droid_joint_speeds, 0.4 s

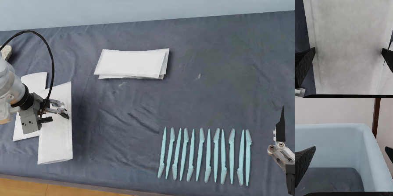R joints -111 81 39 124 15 18 -4, 373 -273 373, 100 3 3, 3 -100 -3, 97. L joints -22 -41 103 -74 32 -31 29, 437 396 89, 0 0 -100, -31 95 0, 91. Camera 149 -199 858, 41 34 -84, 16 -94 -30

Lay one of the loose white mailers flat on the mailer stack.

[0.00, 0.00, 0.00, 0.00, 0.00, 0.00, 0.00, 0.00, -0.03, -0.18, 0.03, 0.09, 0.52, -0.19, -0.32, 0.20]
